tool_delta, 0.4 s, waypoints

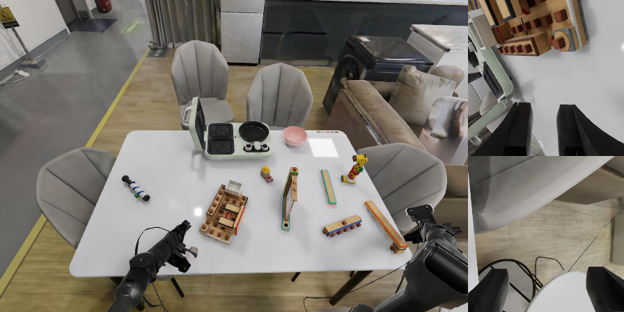R 723 772 365, 58 73 36, 79 -60 -7, 58. L -151 743 352, 28 59 76, -53 75 -39, 17. Camera 875, 2 73 69, 100 -2 0

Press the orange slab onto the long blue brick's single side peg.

R563445476553484506501 L500500500500500500501
